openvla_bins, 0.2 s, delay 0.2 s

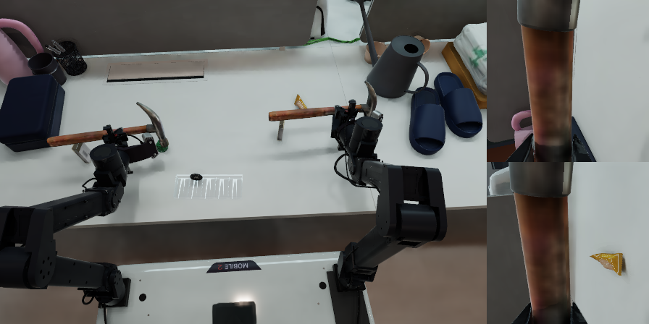R 278 -150 896, -12 -69 71, 2 72 70, 26. L -354 -80 871, -18 -69 70, 4 71 70, 26. Camera 842, -2 -49 -87

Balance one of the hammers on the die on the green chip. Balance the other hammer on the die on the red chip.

123 130 133 137 126 127 0 123 129 132 138 125 127 0
